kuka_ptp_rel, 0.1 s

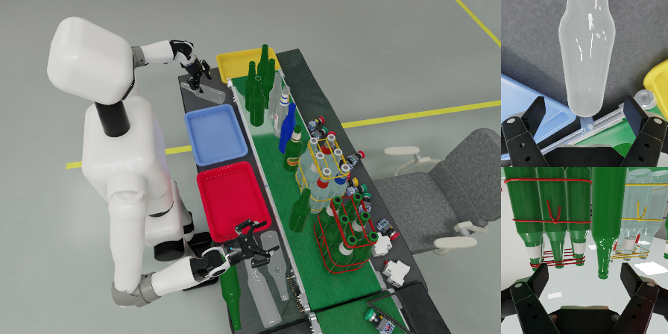R joints 21 -23 -12 -121 -122 7 -14, 387 -304 230, 98 20 0, -20 98 0, 88. L joints 21 67 11 -77 132 51 35, 290 567 94, 36 -11 -93, 60 79 14, 88. Camera 227 -661 1215, 13 53 -84, 97 -23 0

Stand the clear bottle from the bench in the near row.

R: GRIP(88.4)
L: PTP_REL {A1 -0.05, A2 -0.01, A3 -0.06, A4 0.08, A5 0.00, A6 0.02, A7 -0.09}
L: GRIP(88.4)
